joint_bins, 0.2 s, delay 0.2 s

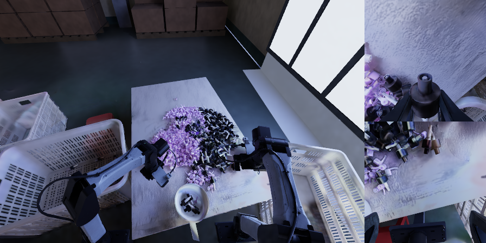R joints -13 74 78 -85 -1 -8, 218 -357 212, 16 -1 -99, -9 -100 0, 98. L joints -42 106 88 -73 0 91, 250 82 113, -1 2 -100, -72 69 2, 28. Camera -53 -54 856, 67 -3 -75, -6 -100 -2

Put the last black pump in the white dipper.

128 128 128 128 128 128 255 101 151 164 115 128 110 0
